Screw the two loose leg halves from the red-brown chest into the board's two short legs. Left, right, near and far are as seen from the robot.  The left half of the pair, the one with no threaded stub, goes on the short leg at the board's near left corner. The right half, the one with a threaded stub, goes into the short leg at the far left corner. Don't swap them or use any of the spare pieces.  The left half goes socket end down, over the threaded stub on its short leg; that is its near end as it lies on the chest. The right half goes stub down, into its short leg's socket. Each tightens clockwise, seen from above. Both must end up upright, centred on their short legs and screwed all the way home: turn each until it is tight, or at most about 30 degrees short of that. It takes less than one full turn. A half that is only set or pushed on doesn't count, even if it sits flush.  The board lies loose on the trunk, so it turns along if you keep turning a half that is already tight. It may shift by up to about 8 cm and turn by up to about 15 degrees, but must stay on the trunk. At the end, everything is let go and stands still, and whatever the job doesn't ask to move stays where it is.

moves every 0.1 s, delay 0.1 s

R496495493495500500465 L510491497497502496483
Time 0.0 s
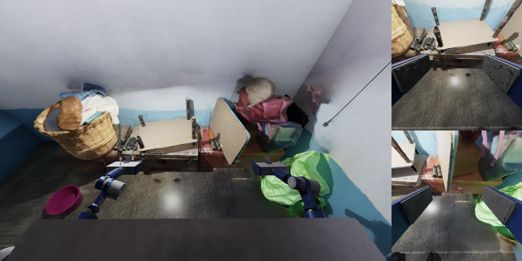C545 R598687368503568574600497499086e598636239 L403683370501566575600499499086e396636240 E500545

R489488488491500500465 L520480494495504492483
R484481478484500501487 L532468489491505489493
R480475472479499501500 L542458487488507485500
R479472471478499500500 L546453487487508484500
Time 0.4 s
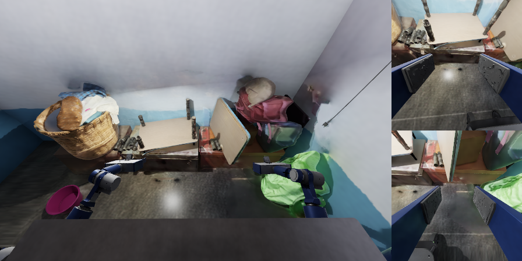C545 R593681357501584554600498500053e595635246 L415672365518575564598482493071e392634247 E500545

R479472471479500500500 L546453486487507484500
R479472471479500501500 L546453486486507484500
R479473471478500501500 L545454486486507485500
R481474476481500500500 L545452486486508486500
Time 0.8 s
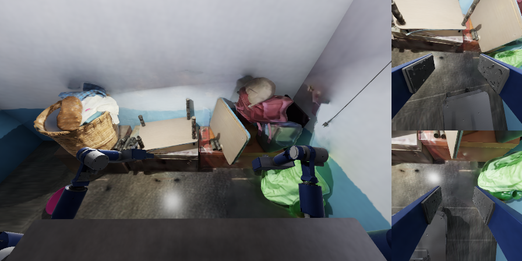C545 R585670342501597522600499500052e592632263 L434654358541580543591459491071e392630265 E500545

R484478479484499500500 L545453485485508486500
R488483485488499500500 L546452486485507486500
R490488488491500500500 L545452486485507487500
R493491493495500500500 L539458487486507489500
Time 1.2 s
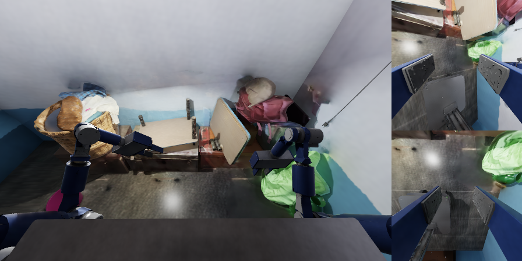C545 R580663334500600502600500501052e589627275 L453635351560578519579439496071e399622282 E500545

R495495498497500500500 L534464488488507491500
R497498501 L527470492491505493500
R498499502 L521477494493503494500
R499499502 L513485496496502496500
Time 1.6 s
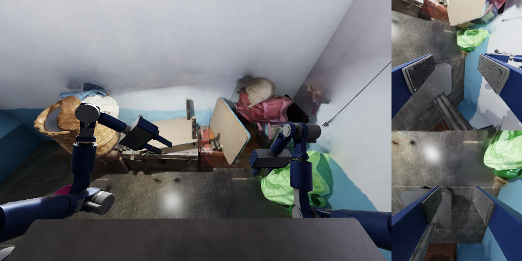C545 R579662333500600498600500500052e588625277 L465623347569572503572431501071e406615292 E500545

R499499502 L508491497498502498500
R499499502 L504495498
R498499503 L502497500
R499500502
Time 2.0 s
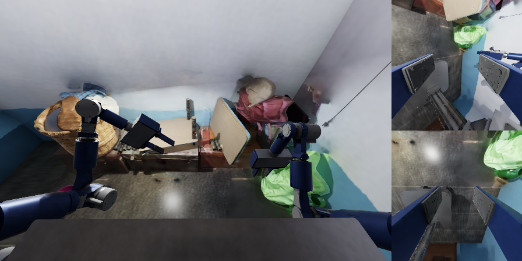C545 R579662333500600498600500501052e588625278 L467621346570571500571430502071e408614294 E500545

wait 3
B505501499
B510503499
B514504499
B517505500
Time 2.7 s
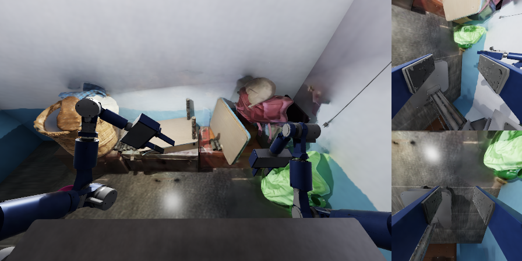C545 R578662334500600498600500501052e588625279 L467621347570571500571430502071e408614296 E500545

B518506500
B518506500
B518506500
B518506499
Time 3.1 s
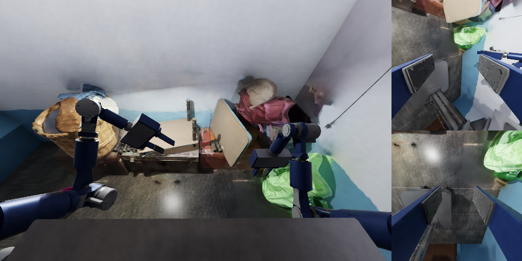C545 R583661330500600498600500502052e592625275 L471620342570571501571430503071e412613289 E500545

B518506499
B519506500
B519506500
B519506500
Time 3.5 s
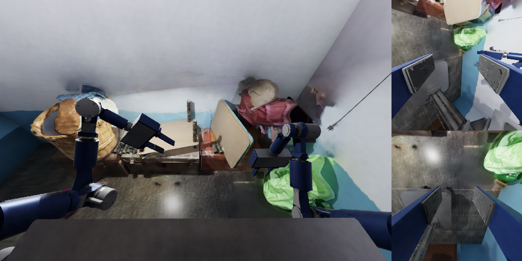C545 R579662336500600498600500500052e588626281 L467621350570571499571430501071e408614298 E500545

B518506499
B518506500
B518506500
B518506499
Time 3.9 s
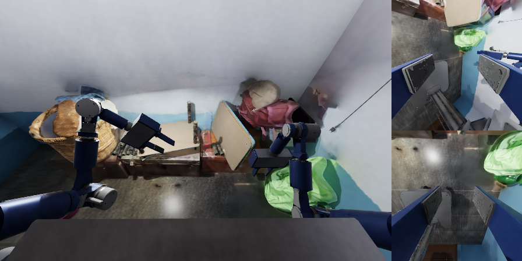C546 R578661330500600498600500502052e588625275 L466620342570571501571430502071e407613290 E500545

B518505499
B518505499
B518506500
B518506500
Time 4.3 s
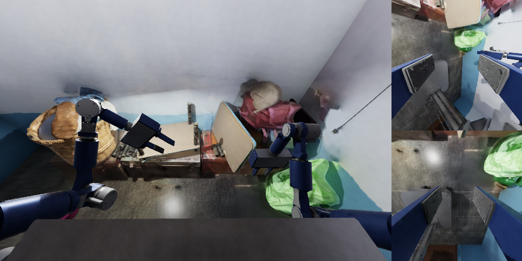C546 R578664332500600498600500502052e588628276 L466623344570571500571430502071e408616291 E500545

B518506500
B518506500
B518506500
B518506500
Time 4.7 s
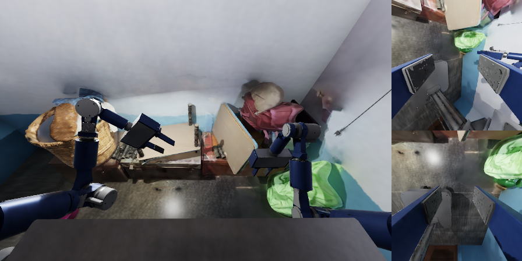C546 R578659333500600498600500500052e587623277 L467618346570571499571430501071e407611295 E500545

B518506499
B518506499
B518506499
B518506500
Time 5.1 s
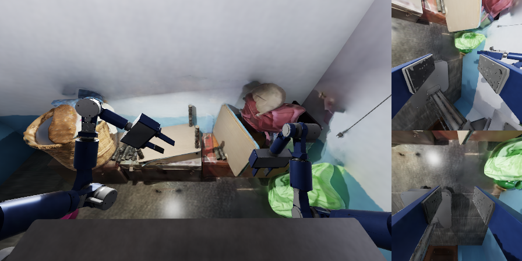C546 R580666331500600498600500503052e590630276 L468625342570571501571430503071e410618289 E500545

B518506500
B518506500
B518506500
B518506499
